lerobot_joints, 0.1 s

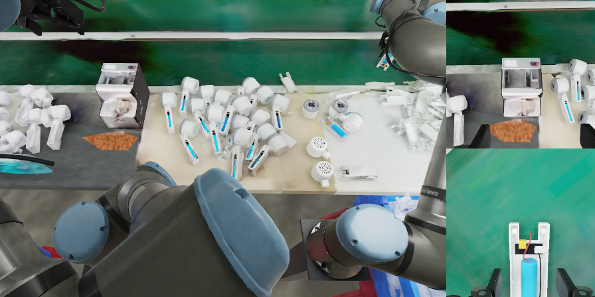R joints -108 -150 -45 -74 89 200, 767 -696 14, 0 0 -100, 62 79 0, 57. L joints -46 -53 -111 -86 71 41, 370 350 413, 48 -2 -88, -1 -100 2, 88. Camera -118 6 753, 51 0 -86, 0 -100 0
{"right_j1.pos": -108.2, "right_j2.pos": -150.1, "right_j3.pos": -44.7, "right_j4.pos": -74.0, "right_j5.pos": 88.6, "right_j6.pos": 199.7, "right_grip.pos": 65, "left_j1.pos": -46.0, "left_j2.pos": -53.2, "left_j3.pos": -110.8, "left_j4.pos": -86.3, "left_j5.pos": 71.3, "left_j6.pos": 40.5, "left_grip.pos": 100}

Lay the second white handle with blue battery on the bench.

{"right_j1.pos": -108.1, "right_j2.pos": -150.8, "right_j3.pos": -45.5, "right_j4.pos": -72.6, "right_j5.pos": 88.6, "right_j6.pos": 199.8, "right_grip.pos": 60, "left_j1.pos": -46.0, "left_j2.pos": -53.2, "left_j3.pos": -110.8, "left_j4.pos": -86.3, "left_j5.pos": 71.3, "left_j6.pos": 40.5, "left_grip.pos": 100}
